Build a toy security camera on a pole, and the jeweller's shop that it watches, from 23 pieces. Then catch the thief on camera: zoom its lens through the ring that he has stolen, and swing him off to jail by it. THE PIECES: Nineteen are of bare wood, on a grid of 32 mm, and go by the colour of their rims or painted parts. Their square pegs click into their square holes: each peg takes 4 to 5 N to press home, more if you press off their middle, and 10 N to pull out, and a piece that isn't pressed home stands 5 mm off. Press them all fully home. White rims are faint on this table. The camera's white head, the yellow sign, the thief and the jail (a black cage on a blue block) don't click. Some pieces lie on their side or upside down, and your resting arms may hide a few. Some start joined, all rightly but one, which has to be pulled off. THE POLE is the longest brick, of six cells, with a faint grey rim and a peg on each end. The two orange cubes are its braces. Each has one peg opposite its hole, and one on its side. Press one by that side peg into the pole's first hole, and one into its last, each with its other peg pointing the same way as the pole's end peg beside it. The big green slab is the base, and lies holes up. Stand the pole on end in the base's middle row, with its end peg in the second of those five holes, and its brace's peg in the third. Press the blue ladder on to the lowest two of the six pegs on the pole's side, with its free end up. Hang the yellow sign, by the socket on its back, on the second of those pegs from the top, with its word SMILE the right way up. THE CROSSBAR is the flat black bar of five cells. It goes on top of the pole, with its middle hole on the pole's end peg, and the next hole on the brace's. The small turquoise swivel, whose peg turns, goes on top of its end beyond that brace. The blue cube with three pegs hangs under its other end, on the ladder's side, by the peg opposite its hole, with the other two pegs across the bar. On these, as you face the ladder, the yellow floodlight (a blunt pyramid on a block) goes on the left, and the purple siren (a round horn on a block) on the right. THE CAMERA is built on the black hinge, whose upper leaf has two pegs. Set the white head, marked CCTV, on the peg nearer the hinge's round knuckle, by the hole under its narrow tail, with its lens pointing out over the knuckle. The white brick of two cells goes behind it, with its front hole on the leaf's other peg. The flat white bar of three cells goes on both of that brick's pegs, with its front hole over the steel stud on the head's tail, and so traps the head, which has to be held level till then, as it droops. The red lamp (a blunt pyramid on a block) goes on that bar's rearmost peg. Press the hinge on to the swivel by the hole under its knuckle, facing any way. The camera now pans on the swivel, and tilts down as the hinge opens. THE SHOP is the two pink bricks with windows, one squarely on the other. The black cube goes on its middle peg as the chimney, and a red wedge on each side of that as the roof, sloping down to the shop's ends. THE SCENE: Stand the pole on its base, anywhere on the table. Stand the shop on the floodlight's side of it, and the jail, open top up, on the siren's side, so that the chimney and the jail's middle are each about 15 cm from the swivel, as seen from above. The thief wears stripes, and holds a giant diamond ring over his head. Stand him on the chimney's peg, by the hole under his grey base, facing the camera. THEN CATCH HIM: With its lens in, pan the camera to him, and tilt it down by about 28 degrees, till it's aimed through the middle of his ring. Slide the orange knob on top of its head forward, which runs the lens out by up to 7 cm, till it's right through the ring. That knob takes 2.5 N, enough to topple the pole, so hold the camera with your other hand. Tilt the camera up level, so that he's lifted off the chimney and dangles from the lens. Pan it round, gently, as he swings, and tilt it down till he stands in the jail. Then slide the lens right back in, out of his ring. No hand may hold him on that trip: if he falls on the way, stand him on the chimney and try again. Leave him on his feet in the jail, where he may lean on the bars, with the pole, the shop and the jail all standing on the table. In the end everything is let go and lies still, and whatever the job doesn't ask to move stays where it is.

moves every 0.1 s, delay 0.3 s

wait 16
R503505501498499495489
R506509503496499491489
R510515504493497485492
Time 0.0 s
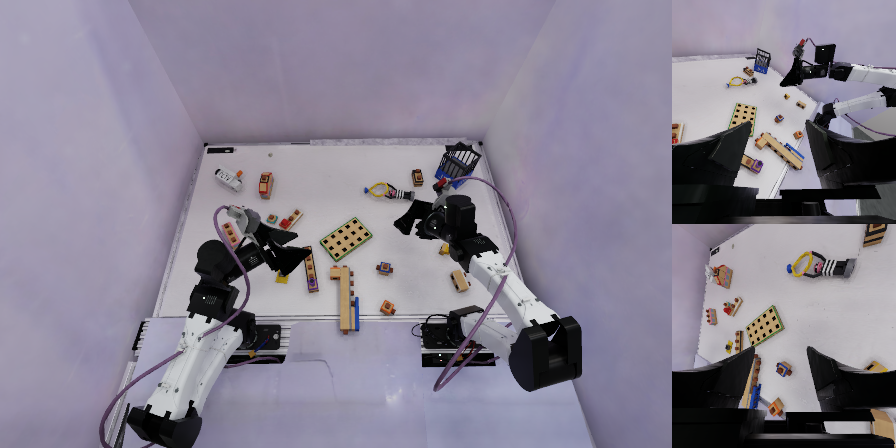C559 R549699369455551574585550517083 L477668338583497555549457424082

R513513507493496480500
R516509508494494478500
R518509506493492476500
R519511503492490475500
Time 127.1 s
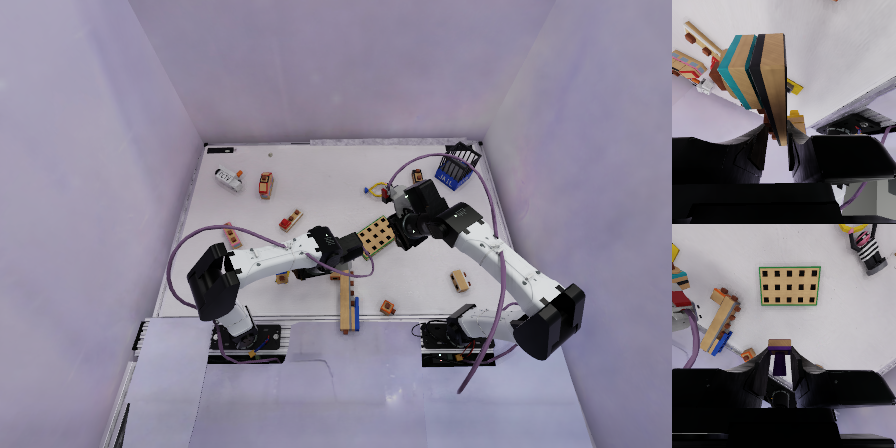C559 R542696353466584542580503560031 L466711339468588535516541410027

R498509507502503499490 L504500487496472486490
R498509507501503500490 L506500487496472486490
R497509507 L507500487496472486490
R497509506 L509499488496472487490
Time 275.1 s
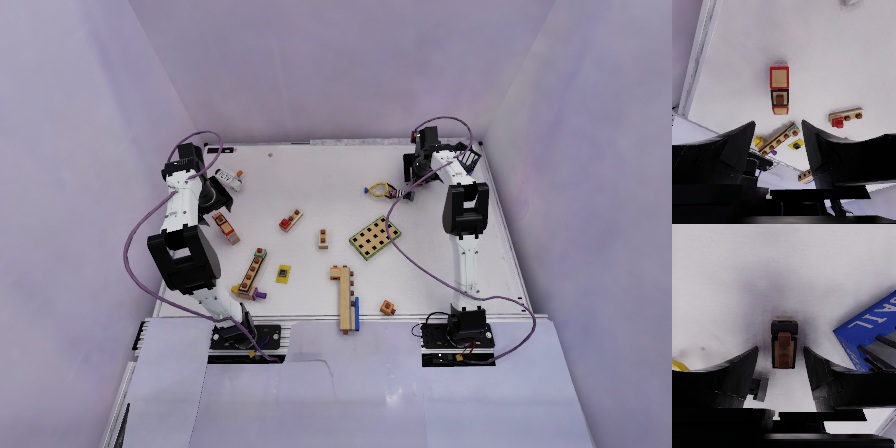C559 R572736437497588547600500505072 L403703377480595522575500567070

R506500507502503500500
R506500506502503500500
R506500506502503500500
R506500506502503500500
R506500506502503500500
R506500506502503500500
R505500506502503500500
R505500505502502500500
R505500504
R504501504
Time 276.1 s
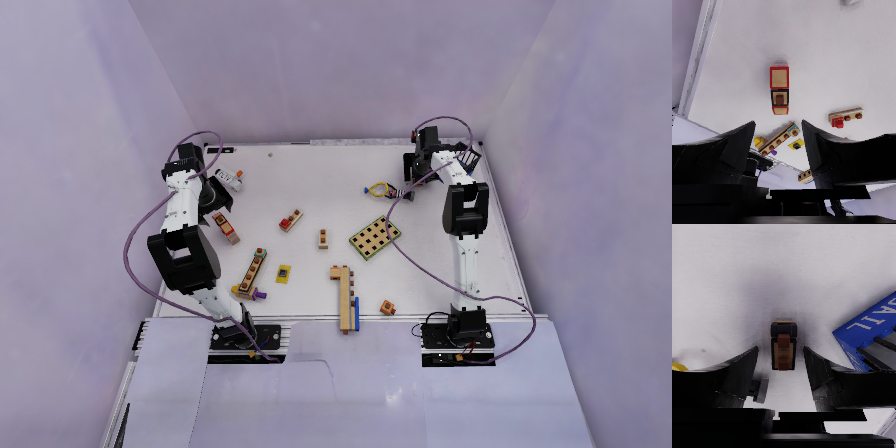C559 R572736438498587548600500504072 L403703377480595522575500567070

R504501503
R503500503
R503501503
R503501503501501499460
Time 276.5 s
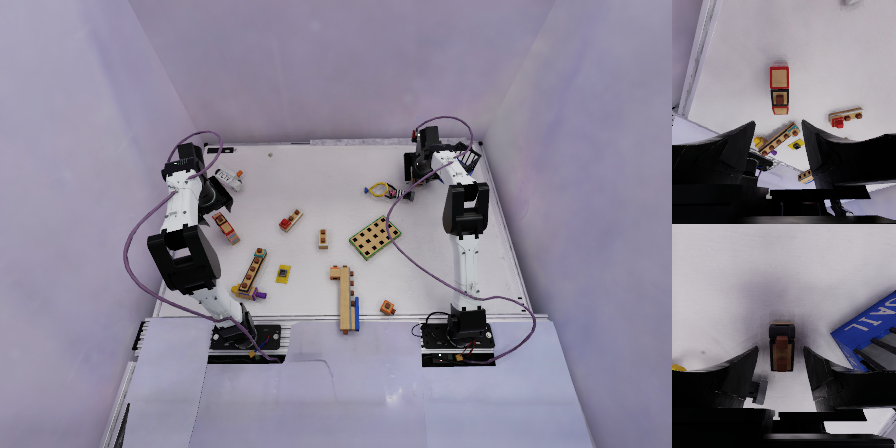C559 R573736438498587549600500504072 L403703377480595522575500567070

R503501503501501499460
R502500502501501500460
R499500501500501501466
R499500501500500501469
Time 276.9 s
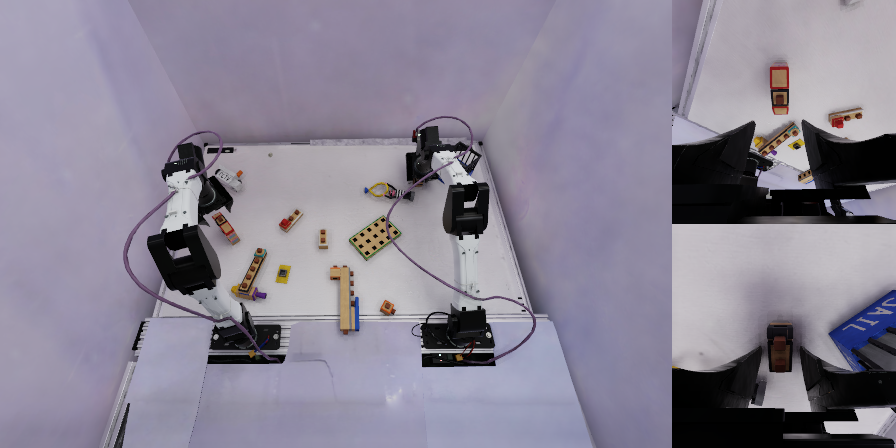C559 R573736439499587550600499503047 L403703377480595522575500567070

R499500501500500501470
R499500501500500501470
hold
hold
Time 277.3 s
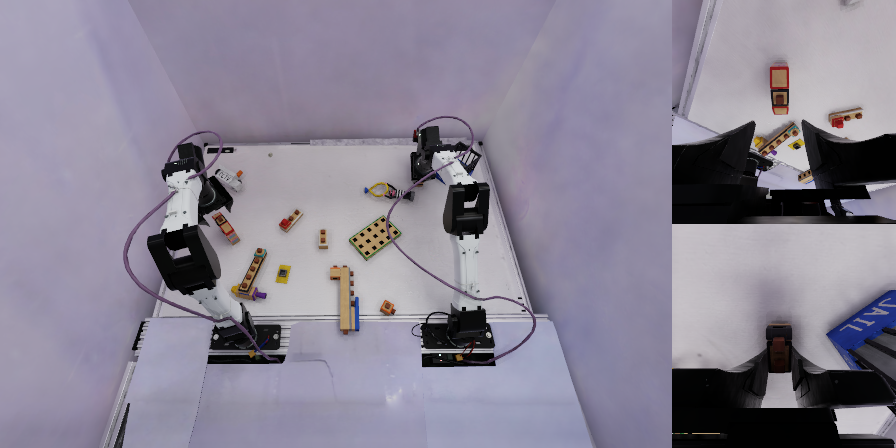C559 R574736439499587550600499503031 L403703377480595522575500567070

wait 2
R499489496
R499477492
R500459484
R500441476
R496435464498493498490
R493430459498486497490
R489439460499479496490
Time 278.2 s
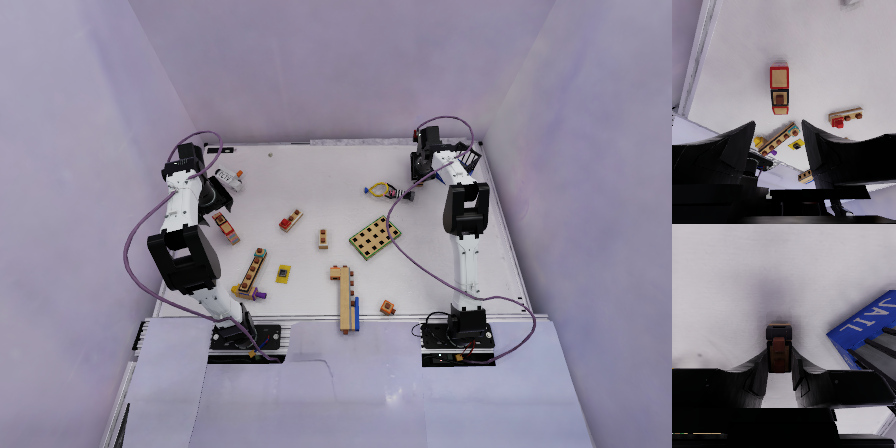C559 R574736438499587548600499502031 L403703377480595522575500567070

R486454461499473495490
R485470460497470494490
R482479459496468494490
R480478460497467495490
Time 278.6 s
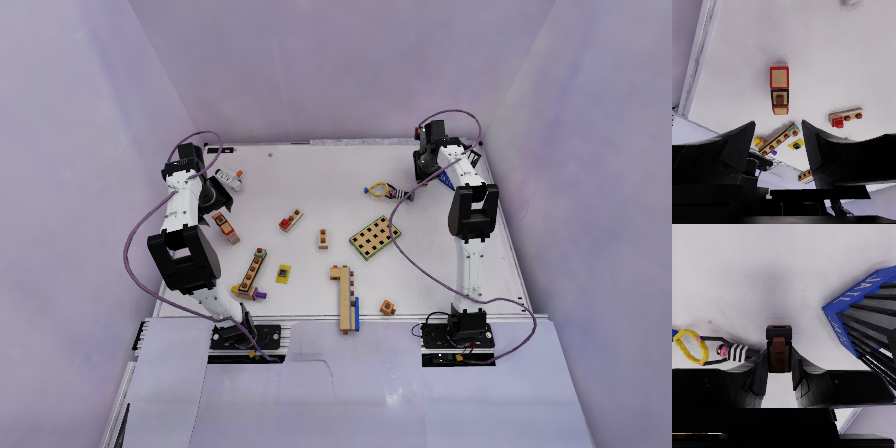C559 R574724429497590544599498510031 L403703377480595522575500567070

R480474461498467496490
R481469462500467497490
R482468463501467498490
R482472461501466498490
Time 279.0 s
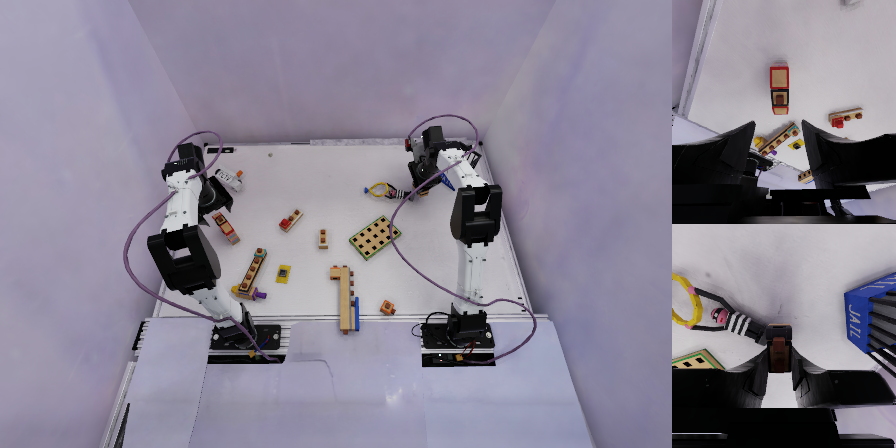C559 R571726417491594533594496535031 L403703377480595522575500567070

R482474460500466499490
R482477459500466500490
R482477459500466500490
R482478458501465501490
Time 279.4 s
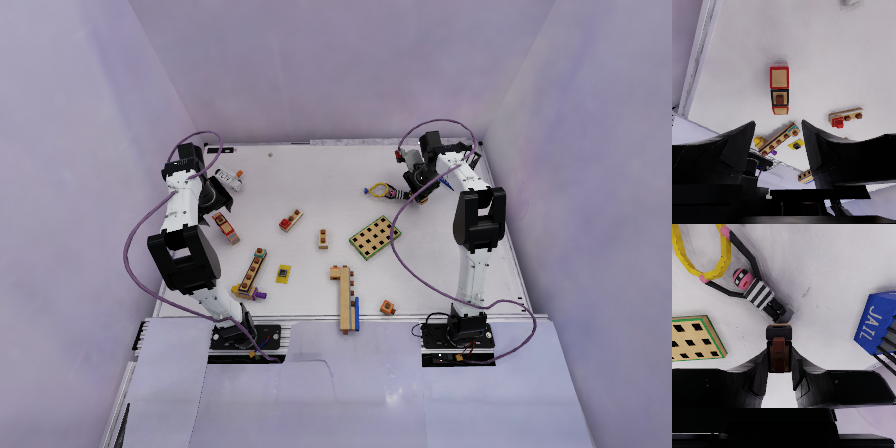C559 R568724408486596526581496558031 L403703377480595522575500567070

R483478458501465502490
R482480457501465503490
R483481456501466504490
R483483455501466505490
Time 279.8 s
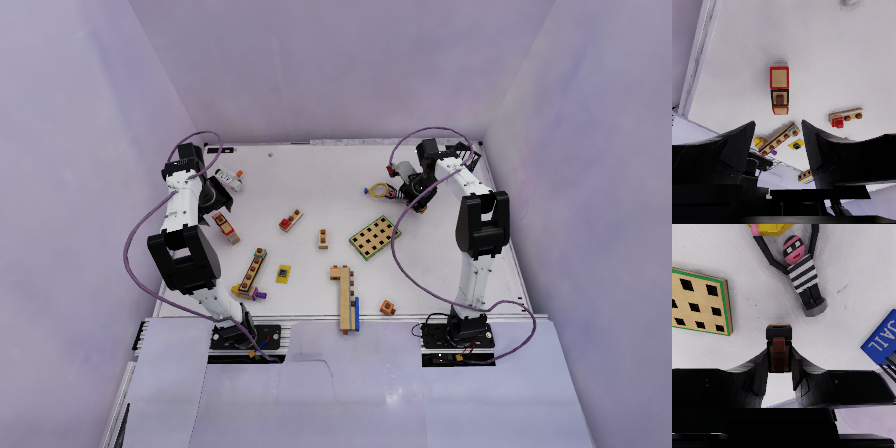C559 R565724397480597517562499578031 L403703377480595522575500567070

R483483454500466505490
R483484454501466506490
R483485453500466507490
R483487450500466508490
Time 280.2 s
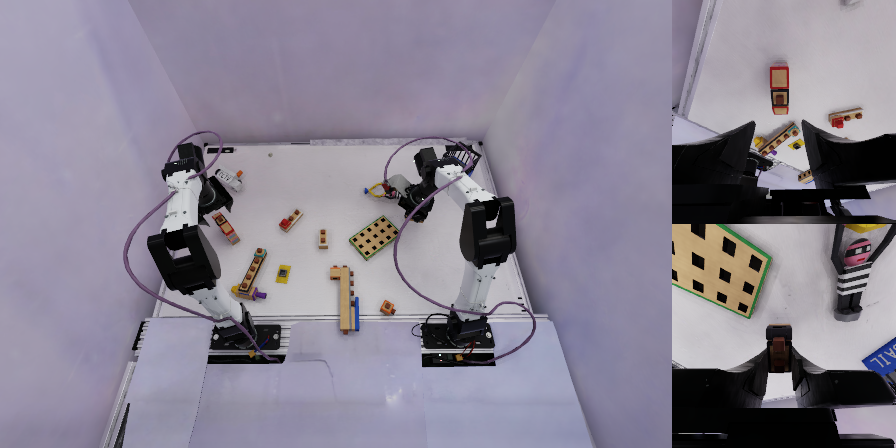C559 R563724388476597510542501591031 L403703377480595522575500567070

R484487450500466509490
R484488449500466510490
R484489449500466510490
R484490449501467511490
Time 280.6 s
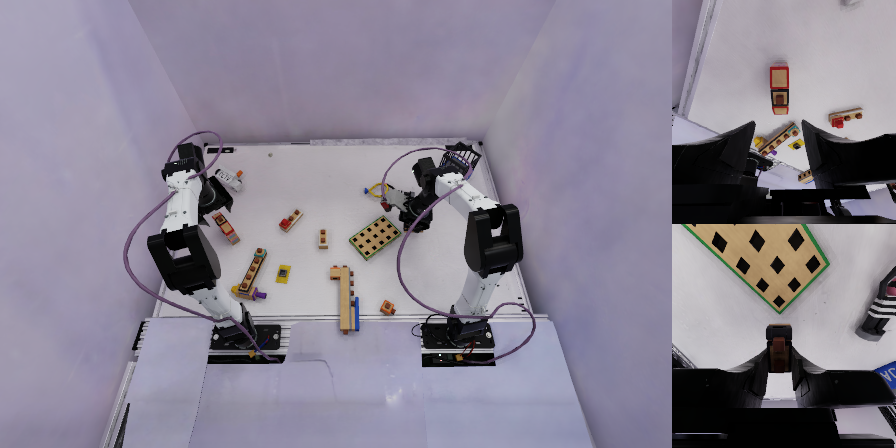C559 R560723378471596500515504599031 L403703377480595522575500567070

R484491448500468511490
R485491449500470512490
R486491452500471512490
R487496454500474512490
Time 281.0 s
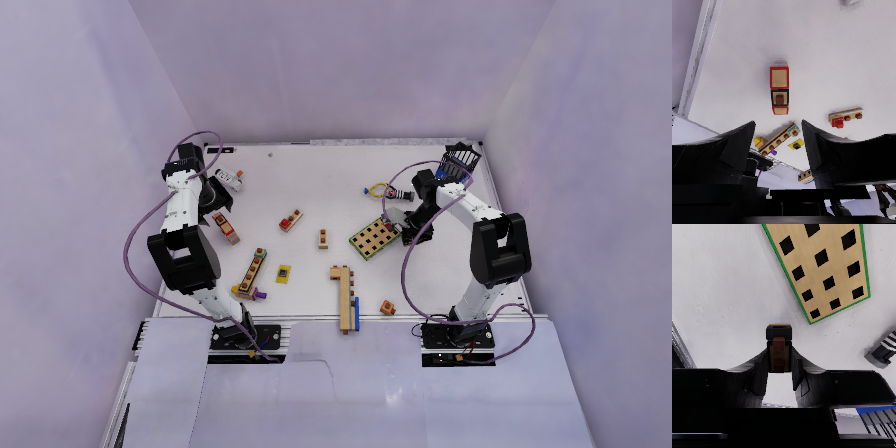C559 R557724365466594490484505599031 L403703377480595522575500567070

R488501457499476511490
R489510464499481510490
R490514474500486508490
R491513483501490507490
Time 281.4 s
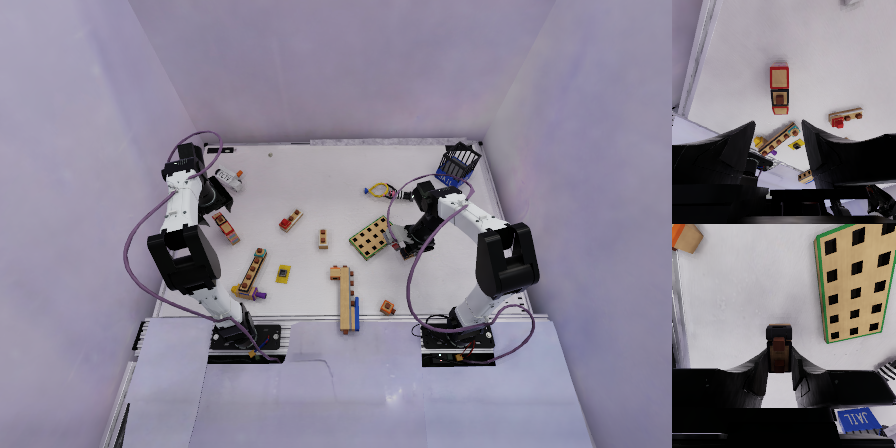C559 R555725354463591481462504592031 L403703377480595522575500567070

R490510490502493507490
R490509492502494506490
R491510490501495505490
R492508489499495505490
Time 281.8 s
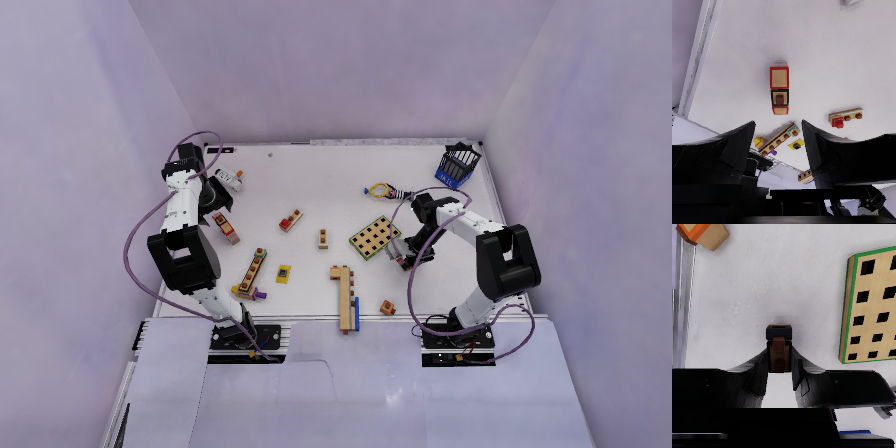C559 R555730348463590476453505588031 L403703377480595522575500567070

R493506488499495505490
R493505489499496505490
R493505487499496504490
R494506487498496504490
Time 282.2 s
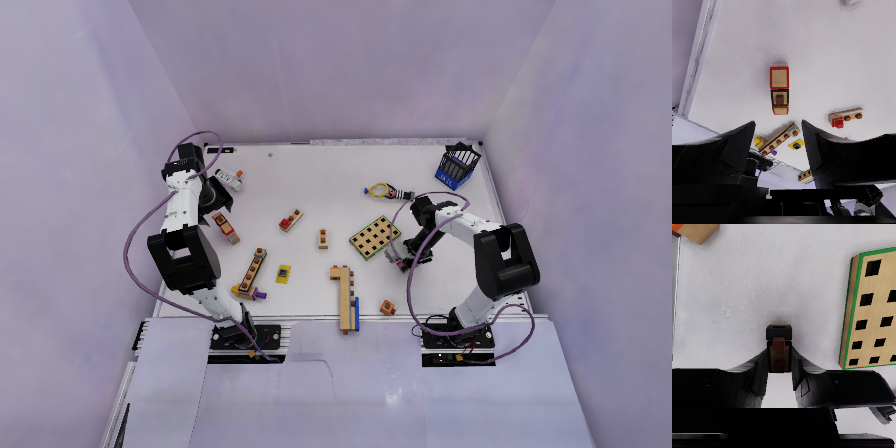C559 R554734349462590477452501587031 L403703377480595522575500567070

R494507488498496504490
R494507488498496504490
R494507487498496504490
R494506486497496504490
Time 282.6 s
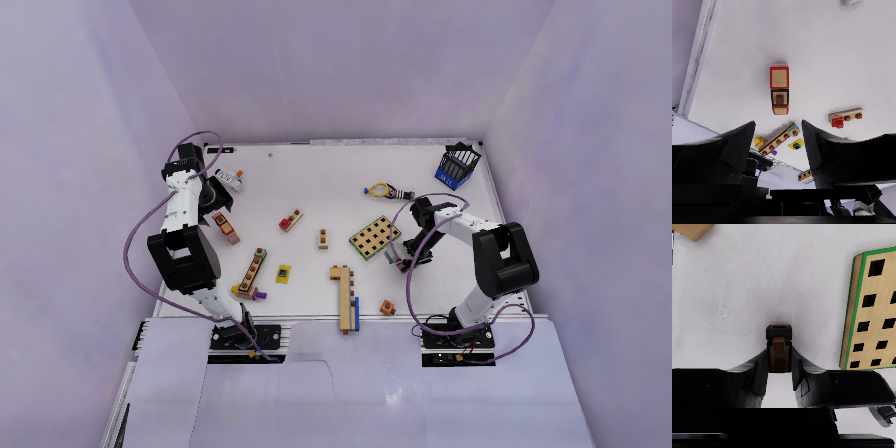C559 R554735349461590478451501587031 L403703377480595522575500567070

R494506486497496504490
R494506486497497504490
R494506486497497504490
R494506486497497504490
R494506486497497504490
R497503493499498502490 L506500502499505500500
R500500499500500500490 L512501505498510500500
R500500499500500500540 L521501507497518500500
R500500499500500500540 L527501509496523499500
R500496498499499500537 L530501510495527499500
R503490494 L531500511495528498500
R505484491497499499500 L532500509495529498500
R507478489496499499500 L533500507495530498500
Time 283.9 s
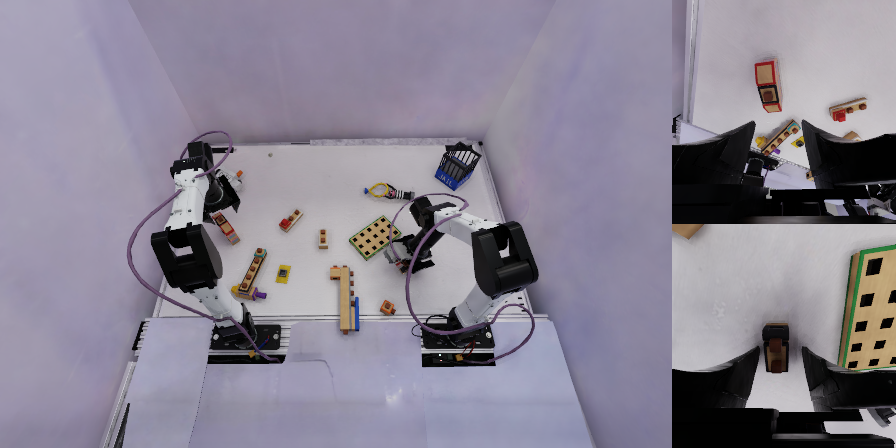C559 R554736350461590479451499587068 L409704379483596522584502555070

R507473491497499499500 L534500506495530498500
R507470492 L534500505495530498500
R507466494 L534500505496530498500
R507462495501497500500 L534501504495530498500
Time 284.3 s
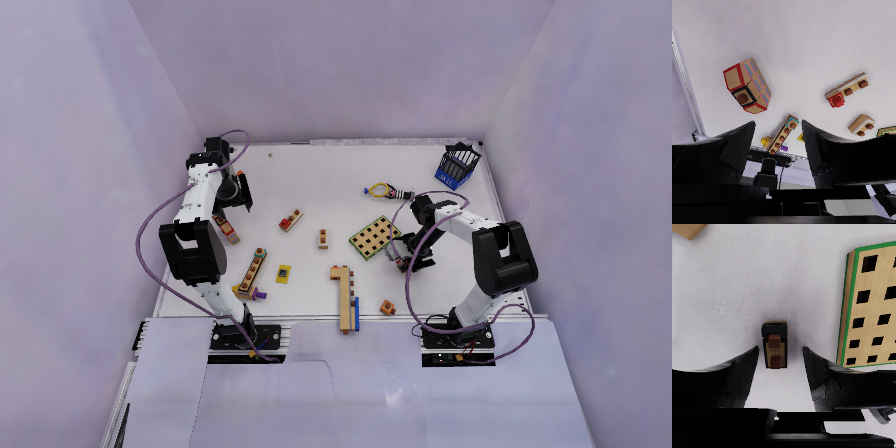C559 R555734351461589478452501588070 L418705382489597522595504530070

R508460495502497501500 L534500503496530498500
R508460494502496501500 L535500503496530498500
R507468491501496500500 L535501501496529498500
R504477488500496500500 L535500501496529497500
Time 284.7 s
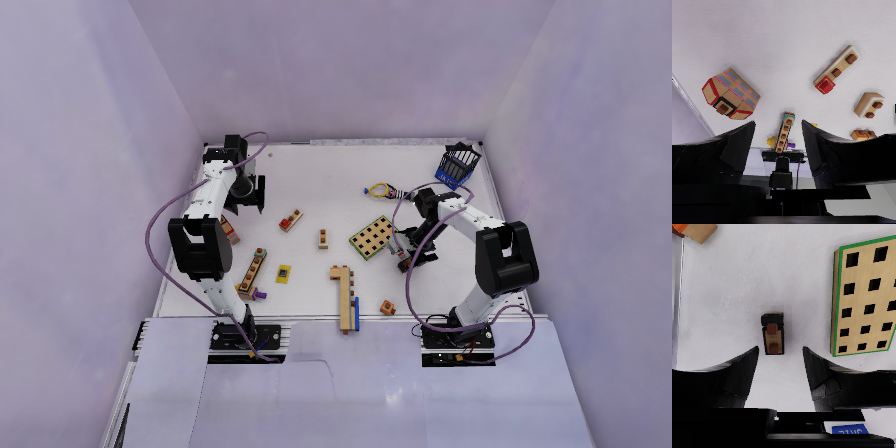C559 R556728353461589478454501589070 L428705384495598521600505503070

R503485485499496500500 L533501500496528497500
R503487486500496500500 L531501499496526497500
R503487488501497500500 L528503498496524497500
R503487489501497500500 L527504498496522497500
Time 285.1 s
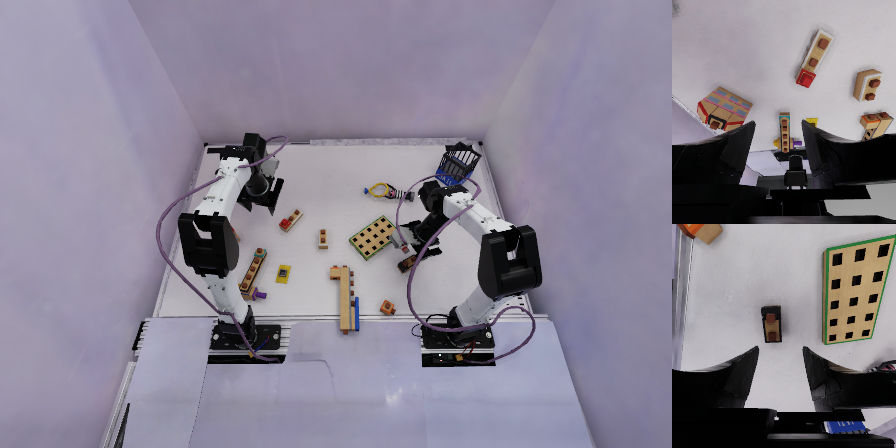C559 R557722354460589479453500588070 L438706384501598519597504475070

R502487489501497500500 L522513499497518497500
R502487489501497500500 L517518500498514497500
R503487489501497500500 L513520501498510497500
R503487489500497500500 L509523500498506498500
